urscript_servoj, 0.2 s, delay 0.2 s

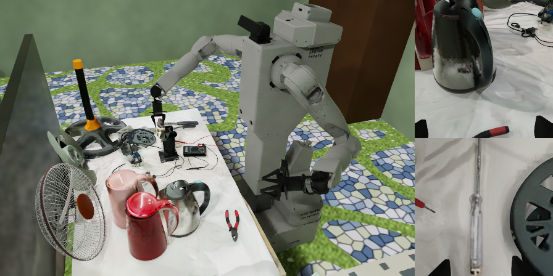R joints -53 -74 83 88 -30 -4 53, 514 -393 77, 8 53 -85, 99 -15 -1, 40. L joints -40 9 54 -125 22 17 73, 265 449 256, 80 -54 -26, -56 -83 0, 69. Camera 793 1271 1131, -27 -78 -56, -94 33 0
servoj([-0.9242, -1.2951, 1.4407, 1.5391, -0.5222, -0.0645, 0.9236]) # right
rq_move(141) # right
servoj([-0.6965, 0.1593, 0.9377, -2.1848, 0.3874, 0.2896, 1.2771]) # left
rq_move(58) # left

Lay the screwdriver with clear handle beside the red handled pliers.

servoj([-0.8791, -1.2256, 1.4693, 1.4874, -0.5118, -0.0493, 0.8460]) # right
rq_move(164) # right
rq_move(57) # left
